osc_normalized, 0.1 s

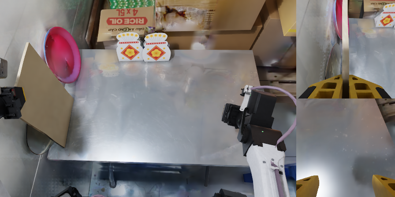R 290 -302 129, 61 -16 -77, -26 -97 0, 61. L 255 322 345, 75 1 -67, 2 -100 1, 3. Camera -12 -27 825, 46 4 -89, 1 -100 -4

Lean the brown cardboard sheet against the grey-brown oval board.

[0.000, 0.000, 0.000, 0.000, 0.000, 0.000, -0.30, -0.003, -0.001, 0.000, 0.000, 0.000, 0.000, 1.00]
